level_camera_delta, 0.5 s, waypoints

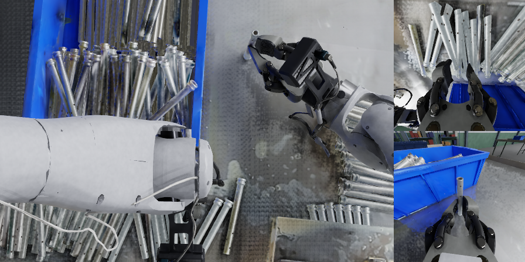R 94 899 283, -79 10 60, 60 0 80, 10. L -36 934 30, 0 99 -14, -100 0 1, 31. Camera 968, 0 99 16, 100 0 0

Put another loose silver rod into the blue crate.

R500500500500500500490 L500508500500499500469
